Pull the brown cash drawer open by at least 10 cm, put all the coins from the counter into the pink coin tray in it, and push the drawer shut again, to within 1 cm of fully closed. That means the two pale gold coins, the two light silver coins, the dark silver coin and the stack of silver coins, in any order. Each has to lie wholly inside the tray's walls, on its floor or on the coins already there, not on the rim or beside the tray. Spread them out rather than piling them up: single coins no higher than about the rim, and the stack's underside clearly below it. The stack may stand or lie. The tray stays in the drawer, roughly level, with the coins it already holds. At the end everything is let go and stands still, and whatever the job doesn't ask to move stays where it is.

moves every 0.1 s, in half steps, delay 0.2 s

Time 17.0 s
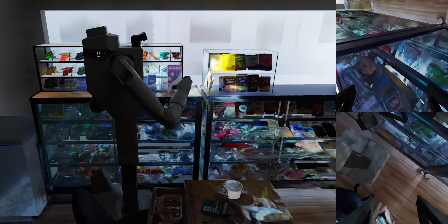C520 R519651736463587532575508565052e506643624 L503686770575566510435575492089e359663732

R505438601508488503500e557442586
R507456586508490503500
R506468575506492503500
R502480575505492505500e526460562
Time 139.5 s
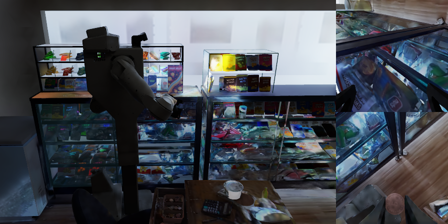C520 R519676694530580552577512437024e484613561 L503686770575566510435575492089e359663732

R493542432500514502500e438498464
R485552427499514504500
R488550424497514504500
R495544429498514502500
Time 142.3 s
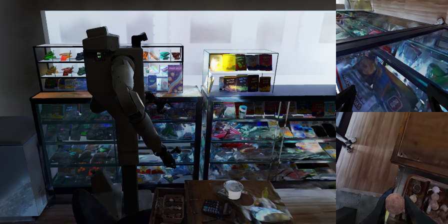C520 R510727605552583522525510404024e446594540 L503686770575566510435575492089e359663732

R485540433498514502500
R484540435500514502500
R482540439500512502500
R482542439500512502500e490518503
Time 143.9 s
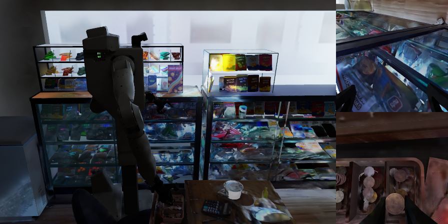C520 R506765561554584504495508400024e445615546 L503686770575566510435575492089e359663732

R492534503
R496526499
R496526499
R495526495
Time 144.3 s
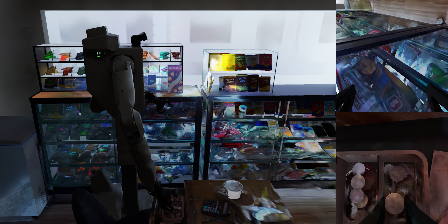C520 R506771562554584505495509401024e446622550 L503686770575566510435575492089e359663732

R494522503
R493522507
R493520505
R494520501
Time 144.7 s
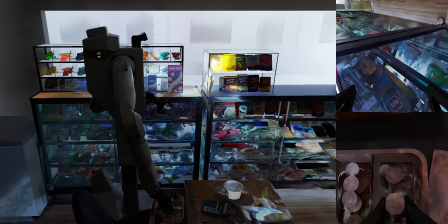C520 R506775560554584504495508400024e446625551 L503686770575566510435575492089e359663732

R494516503
R494512503500500502514
R493508505500500502510
R494504503500500500505
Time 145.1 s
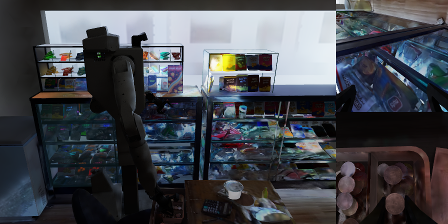C520 R506777560554584504495508400031e446628553 L503686770575566510435575492089e359663732

R496504503
R494504503
R494504503
R494502503
R498502502
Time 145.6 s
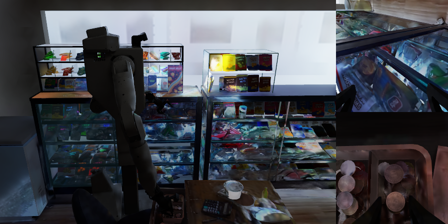C520 R506778560553584504495508400034e446628553 L503686770575566510435575492089e359663732

hold
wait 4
R494478499
R490456501
R486436496500500498500
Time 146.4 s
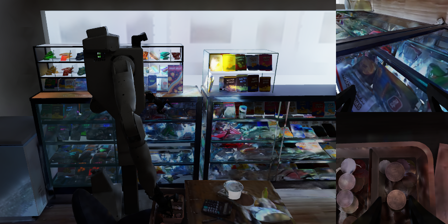C520 R505776563553584505495509401034e445625551 L503686770575566510435575492089e359663732

R484426482497500496500
R453426488493500489500
R421428500492500485500
R402464511493500491495
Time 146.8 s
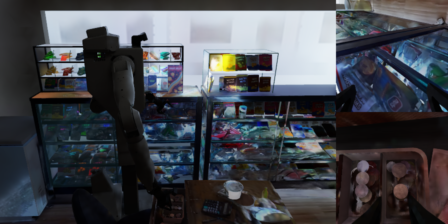C520 R501762561560580502494507400034e443616546 L503686770575566510435575492089e359663732

R403492518497500496495
R423502520497500494492
R425502520497500492492
R426502523497500492492e467514502
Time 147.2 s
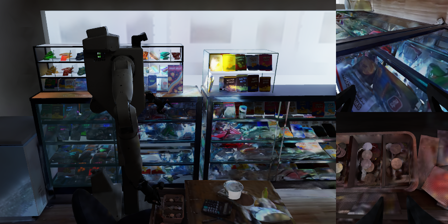C520 R484759563563578499494503400026e439611544 L503686770575566510435575492089e359663732

R426502523497500494495e463514503
R417522519497500494492
R417538517497502494493
R433546519498502498500
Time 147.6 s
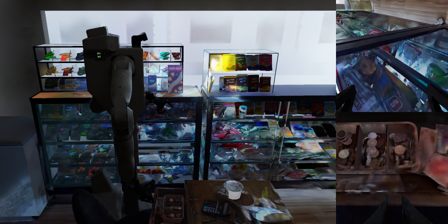C520 R474759566570572497494501400014e434615545 L503686770575566510435575492089e359663732

R472544516e467544520
R501538506e471536518
R509532495
R496530497
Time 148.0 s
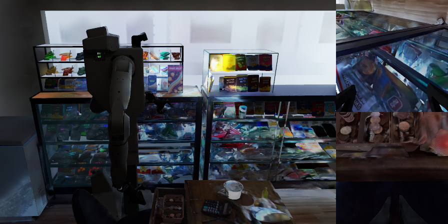C520 R467768568571570495493500400010e429623549 L503686770575566510435575492089e359663732

R497524504
R503520506
R506516503e479516509
R506516499e475514509
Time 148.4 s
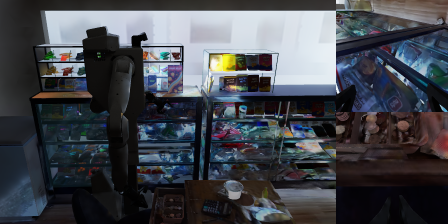C520 R467772568571571496494500400010e427627551 L503686770575566510435575492089e359663732

R494516499
R484518500
R485512504
R498504502
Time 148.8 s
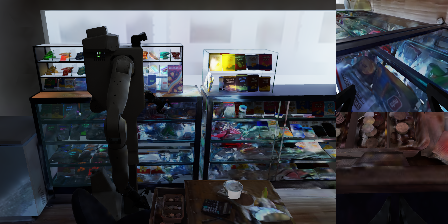C520 R469774568571570495493500400010e425629552 L503686770575566510435575492089e359663732

hold
hold
R512500500
R522500499
R524500499
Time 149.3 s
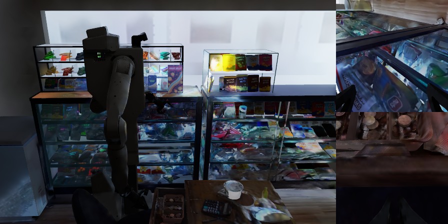C520 R468775568570571495493500400010e424630553 L503686770575566510435575492089e359663732

R522498499
R520498499e488502502
R518498498e484502502
R510498497
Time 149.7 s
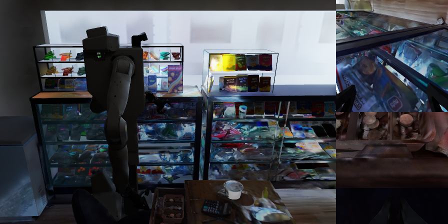C520 R471776568570572495493500400010e425630553 L503686770575566510435575492089e359663732

R504502499
R512502502
R514500500
R516500502
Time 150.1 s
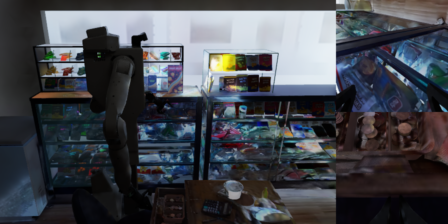C520 R474775567570571495493500400010e423630553 L503686770575566510435575492089e359663732

R518500500e490504503
R528498500e491506505
R534498500
R551498499
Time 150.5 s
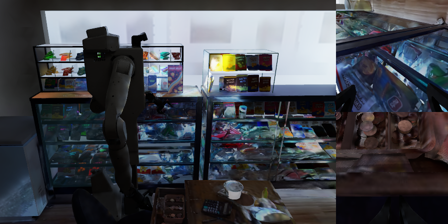C520 R475776567569572495493500400010e423630553 L503686770575566510435575492089e359663732

R573496497
R597492497501500494500
R611488496501500492500
R613488497501502492500
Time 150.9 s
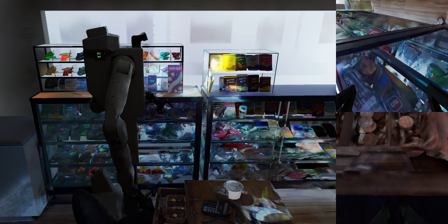C520 R483777567567574496495499400010e425632554 L503686770575566510435575492089e359663732

R607488498501502492500e517520512
R603488497501502492500e516520514
R595490498501500494500
R589492500
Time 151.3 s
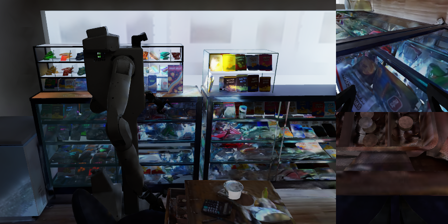C520 R499777566568573496493500400010e428635556 L503686770575566510435575492089e359663732

R587490499
R566490501
R550490501
R542490501
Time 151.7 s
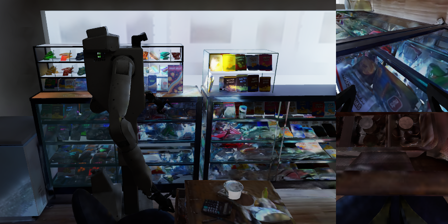C520 R511777565568573496494500400010e432638558 L503686770575566510435575492089e359663732

R538492501
R540492501
R542492501
R540492501
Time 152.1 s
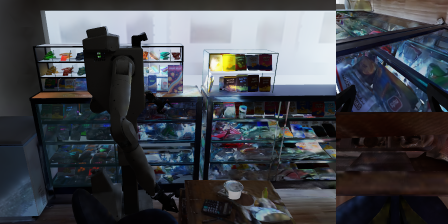C520 R515777565568573496494500400010e434639559 L503686770575566510435575492089e359663732

R532492502
R530492502
R530492502
R530492502
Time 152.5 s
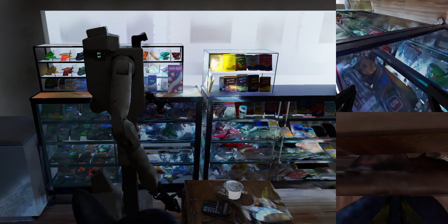C520 R518777564568573496494500400010e435640560 L503686770575566510435575492089e359663732

R532492502e501510508
R532492502e501510508
R524492503
R514492504
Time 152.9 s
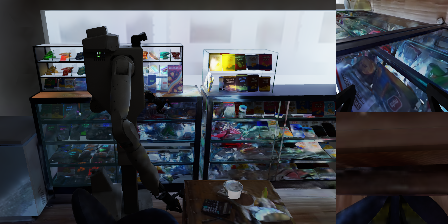C520 R522777564568573496494500400010e435641560 L503686770575566510435575492089e359663732

R514492502
R514492502
R514492502
R514492502
R514492502
R512494502
R510494499
R510494499
R508496501
R506498503
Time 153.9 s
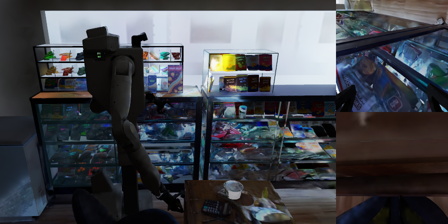C520 R522777564569573496494500400010e435641561 L503686770575566510435575492089e359663732

R475476503500502498521
R447454503500500498521
R421446500500498502540
R406454482495500507530
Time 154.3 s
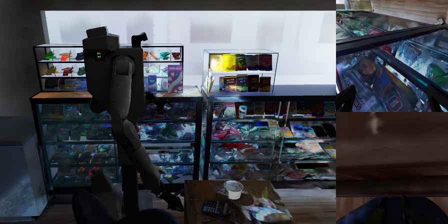C520 R523771569572569499495503400029e434637558 L503686770575566510435575492089e359663732

R419482483497502510517
R446506493499500510500
R466518500501502508500
R473516503501500506500
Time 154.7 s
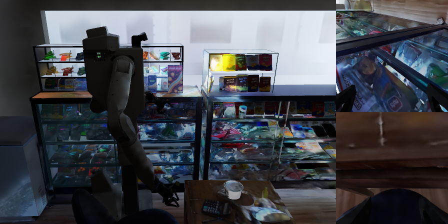C520 R513763565572569496495500400059e431627551 L503686770575566510435575492089e359663732

R474516501499500506500
R474516501499500508500
R482510500
R488506498
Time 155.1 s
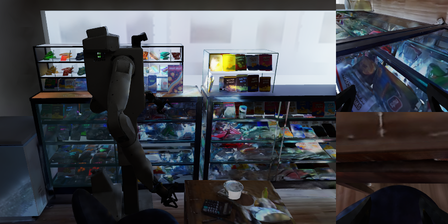C520 R513764566571570496495500400059e431627551 L503686770575566510435575492089e359663732

R494504499
R496502497
hold
hold
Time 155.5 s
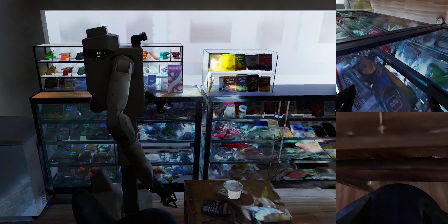C520 R512764566571570496495500400059e431627551 L503686770575566510435575492089e359663732

hold
hold
hold
hold
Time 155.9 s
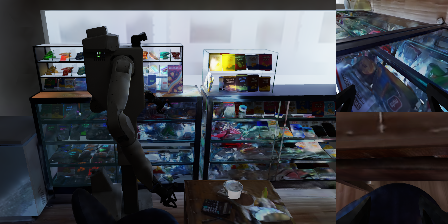C520 R512764565571570496495500400059e431627551 L503686770575566510435575492089e359663732

hold
hold
hold
hold
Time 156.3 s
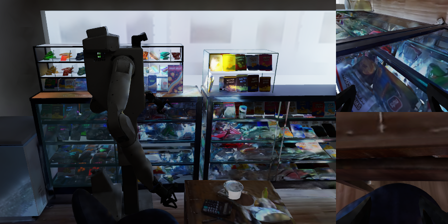C520 R512764565571571496495500400059e431627551 L503686770575566510435575492089e359663732

hold
hold
